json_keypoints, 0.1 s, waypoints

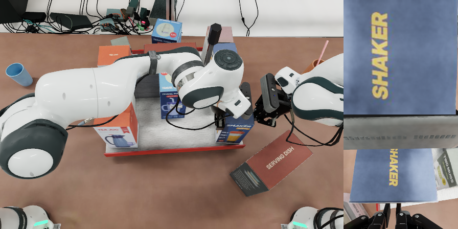R 365 -299 216, 2 41 -91, 100 -5 0, 14. L 372 -180 175, 0 -14 -99, -100 6 0, 55. Camera 23 10 926, 44 -1 -90, 0 -100 2
{"right": {"points": [362.3, -348.2, 325.5, 348.0, -298.0, 216.0, 382.4, -299.8, 216.1]}, "left": {"points": [373.0, -163.2, 294.0, 334.9, -178.1, 175.1, 410.1, -182.3, 175.4]}}

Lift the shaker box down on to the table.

{"right": {"points": [359.0, -329.4, 363.3, 344.5, -279.9, 253.7, 378.5, -281.6, 253.7]}, "left": {"points": [363.2, -178.0, 326.6, 324.5, -198.9, 208.9, 399.0, -203.1, 208.8]}}
